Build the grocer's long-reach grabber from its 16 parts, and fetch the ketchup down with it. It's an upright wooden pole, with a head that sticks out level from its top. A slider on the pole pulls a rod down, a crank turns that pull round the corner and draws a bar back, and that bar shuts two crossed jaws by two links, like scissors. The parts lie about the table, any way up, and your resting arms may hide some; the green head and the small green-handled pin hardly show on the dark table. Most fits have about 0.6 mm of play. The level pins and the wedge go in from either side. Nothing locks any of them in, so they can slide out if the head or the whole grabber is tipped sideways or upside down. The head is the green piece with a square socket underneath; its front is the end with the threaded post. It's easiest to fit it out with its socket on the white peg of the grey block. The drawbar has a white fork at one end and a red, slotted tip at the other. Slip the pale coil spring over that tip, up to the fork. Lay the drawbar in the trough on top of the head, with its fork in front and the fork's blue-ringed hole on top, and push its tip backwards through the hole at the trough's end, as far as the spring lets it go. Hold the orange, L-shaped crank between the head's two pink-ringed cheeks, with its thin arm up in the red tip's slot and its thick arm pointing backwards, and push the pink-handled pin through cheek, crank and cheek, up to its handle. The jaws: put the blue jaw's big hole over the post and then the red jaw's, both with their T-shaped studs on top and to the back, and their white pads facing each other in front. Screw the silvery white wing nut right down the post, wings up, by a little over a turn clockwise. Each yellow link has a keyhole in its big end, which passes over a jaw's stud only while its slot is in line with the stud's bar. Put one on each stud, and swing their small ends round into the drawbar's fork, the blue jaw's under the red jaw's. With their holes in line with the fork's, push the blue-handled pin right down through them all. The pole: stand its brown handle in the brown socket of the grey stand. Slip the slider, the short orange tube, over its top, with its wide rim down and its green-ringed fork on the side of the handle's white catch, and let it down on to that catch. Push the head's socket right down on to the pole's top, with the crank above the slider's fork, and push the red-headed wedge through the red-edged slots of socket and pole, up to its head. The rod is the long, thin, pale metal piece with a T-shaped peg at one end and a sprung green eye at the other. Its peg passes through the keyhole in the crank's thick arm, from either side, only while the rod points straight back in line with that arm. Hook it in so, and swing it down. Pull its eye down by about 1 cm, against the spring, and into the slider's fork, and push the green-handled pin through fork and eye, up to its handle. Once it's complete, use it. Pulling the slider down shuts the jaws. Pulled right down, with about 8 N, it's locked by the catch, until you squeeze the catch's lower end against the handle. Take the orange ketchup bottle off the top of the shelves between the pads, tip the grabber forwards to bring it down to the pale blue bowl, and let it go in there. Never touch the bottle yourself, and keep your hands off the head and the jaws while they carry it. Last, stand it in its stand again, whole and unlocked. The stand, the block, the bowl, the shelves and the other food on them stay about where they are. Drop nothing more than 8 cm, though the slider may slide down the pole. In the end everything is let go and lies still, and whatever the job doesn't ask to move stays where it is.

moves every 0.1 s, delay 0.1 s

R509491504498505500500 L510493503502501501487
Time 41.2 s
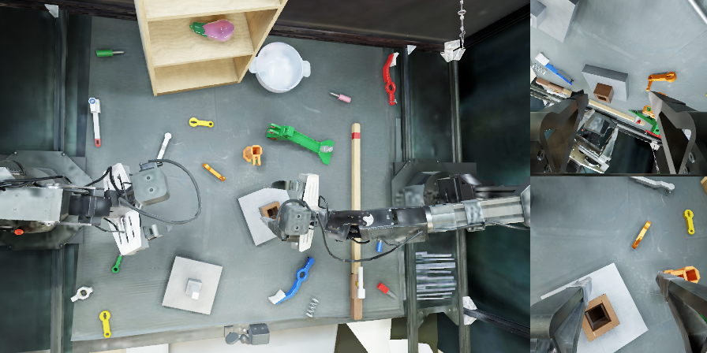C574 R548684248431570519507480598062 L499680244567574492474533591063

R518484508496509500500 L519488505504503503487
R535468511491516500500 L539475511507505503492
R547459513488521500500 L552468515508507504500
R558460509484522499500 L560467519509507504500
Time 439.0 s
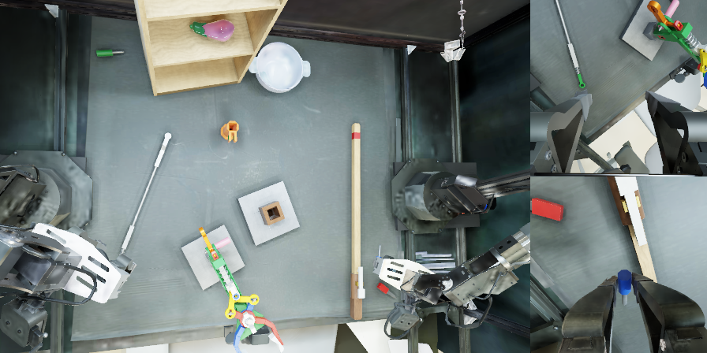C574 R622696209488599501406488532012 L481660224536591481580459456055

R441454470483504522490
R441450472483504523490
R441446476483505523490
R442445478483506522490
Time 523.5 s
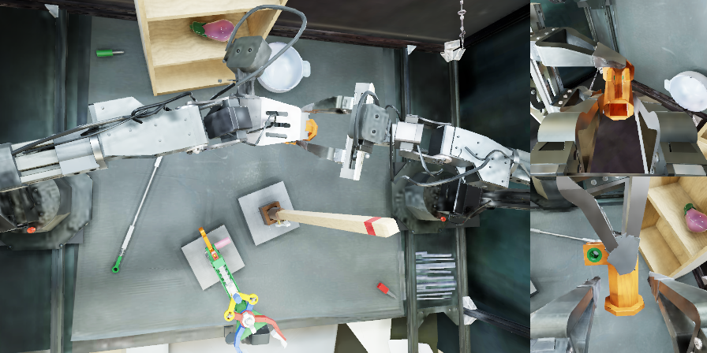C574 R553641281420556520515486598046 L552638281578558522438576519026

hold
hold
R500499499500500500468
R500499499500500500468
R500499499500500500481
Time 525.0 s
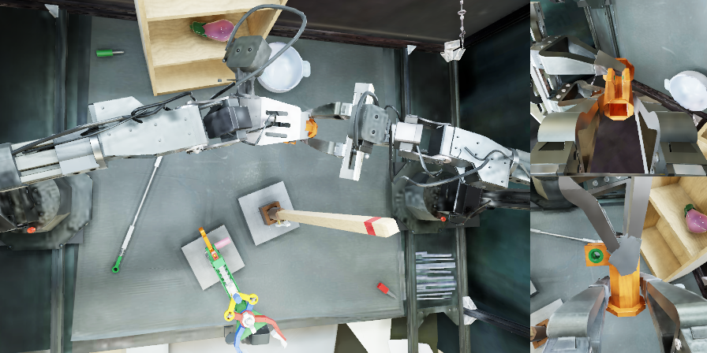C574 R552641281420556520515486598026 L552638282578558523438576519026

L501500500500500500508
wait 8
L498498500
L496496500
L490493498
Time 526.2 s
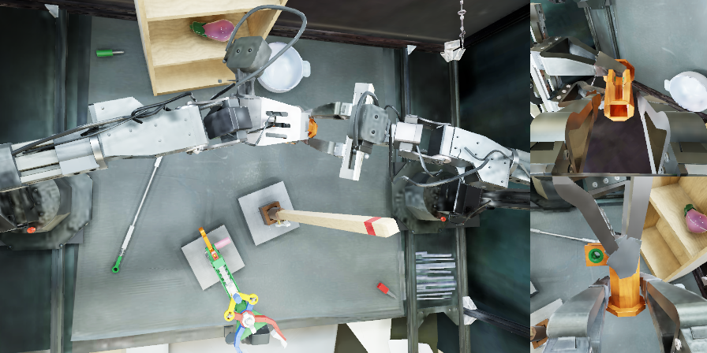C574 R552641281420556520515486598026 L552638281578558522438577519036

L486488497
L480485495
L475485494
L476488494
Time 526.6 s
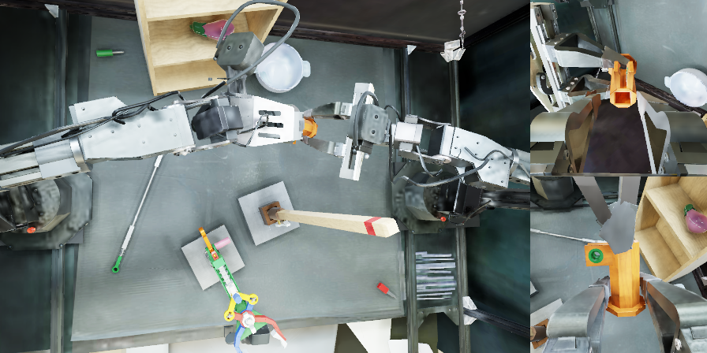C574 R552641281420556520515486598026 L547633280579557523439577519037

L479491494
L487499496
L493503498
L497507499
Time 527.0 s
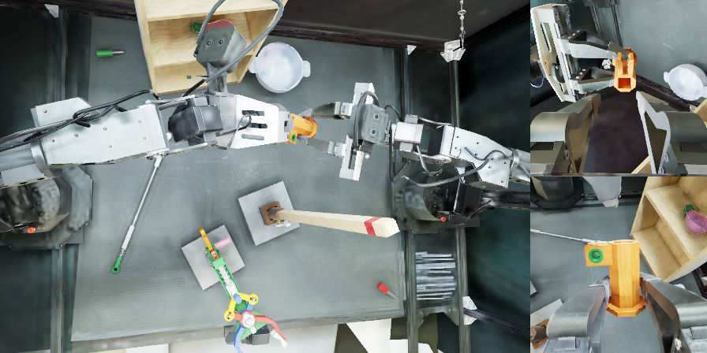C574 R552641281420556520515486598026 L542628279579556523440578519037

L498507499
L497507499
L497507499
L497507498
L498506499
L498507499
L498507499
L497506499
L498507498
L498507499
L498507499
L497506499
L498506499
L498507499
R502495508501504501490 L498506499
R504489516502508502490 L498507499
R508477529503515506490 L498506499
R511466539505519509490 L498507499
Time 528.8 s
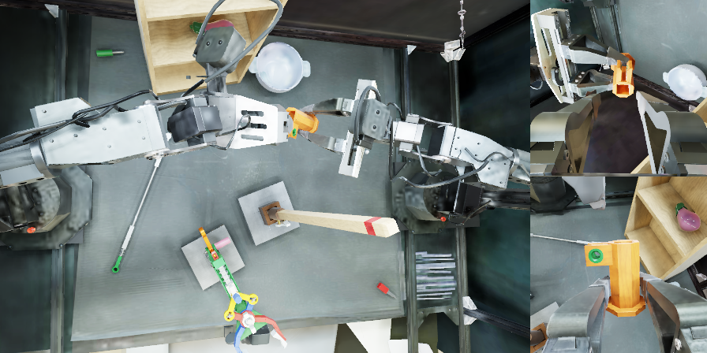C574 R553640284421555526522486597026 L542628279579556523439577519037

R511451542508520514490 L498506499
R511442541510520517490 L498506499
R505433528510513522490 L498506499
R500426516510507525490 L498506499
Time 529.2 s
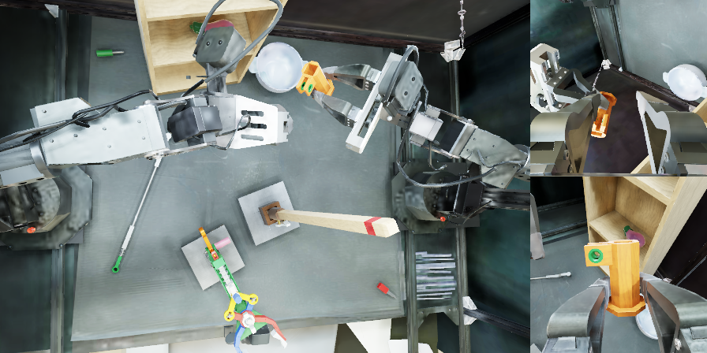C574 R555628296422543546545487588026 L542628279579556523439577519037

R494425498509499526490 L498506499
R491427486508493526490 L498506499
R489432470506486525490 L499504499
R489436460505482523490
